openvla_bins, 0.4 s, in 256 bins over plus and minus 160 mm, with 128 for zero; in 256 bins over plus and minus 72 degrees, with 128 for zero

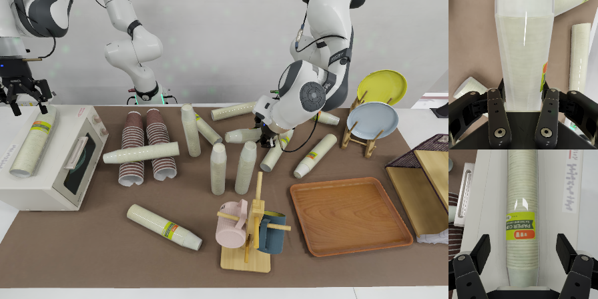R -612 -114 706, 4 91 41, -99 8 -9, 76. L 127 -55 851, -24 21 95, -21 -96 16, 49. Camera 797, 2 -59 -81

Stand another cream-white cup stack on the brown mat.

128 128 128 128 128 128 222 146 154 70 123 97 169 26
